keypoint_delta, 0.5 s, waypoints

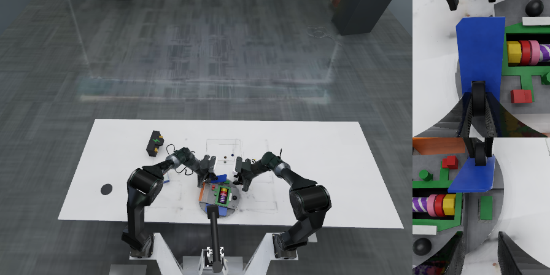R 125 975 377, -53 85 -1, 20 13 97, 30. L 11 989 395, 58 80 -13, -21 0 -98, 12. Camera 1059, -2 85 53, 100 2 0

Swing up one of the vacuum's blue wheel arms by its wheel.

R497499502498501508497498499 L497498501505499510500499487
